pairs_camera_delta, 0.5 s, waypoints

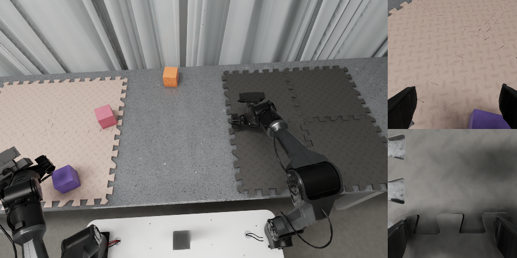R 209 -26 922, 0 12 99, 100 -5 0, 87. L -490 123 691, -50 -16 85, 75 -57 33, 87. Camera 795, -2 -52 -85

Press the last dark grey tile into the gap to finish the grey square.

R: position x=-1 y=-6 z=-14 rotation rx=-1.2 ry=-0.2 rz=+0.4 grip=+1 | L: position x=+0 y=+0 z=+0 rotation rx=-0.5 ry=+0.2 rz=+0.0 grip=+1
